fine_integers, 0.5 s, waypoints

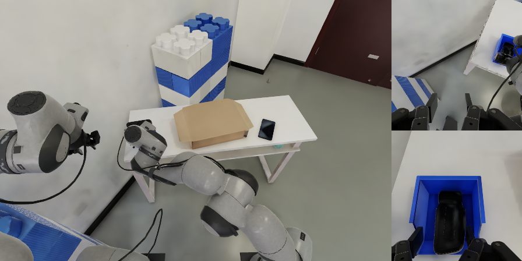R 584 300 822, 50 11 -86, 20 -98 -1, 65. L 350 425 1108, 29 17 -94, 50 -87 0, 43. Camera -54 8 1706, 63 1 -78, -1 -100 -1
58409,30024,82233,-29522,-2916,-8202,6471,35018,42461,110799,-29110,-7783,-5068,4333

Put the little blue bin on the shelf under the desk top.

55010,24742,83967,-27325,-2608,-13482,6453,35080,42438,110813,-29085,-7793,-5120,4377
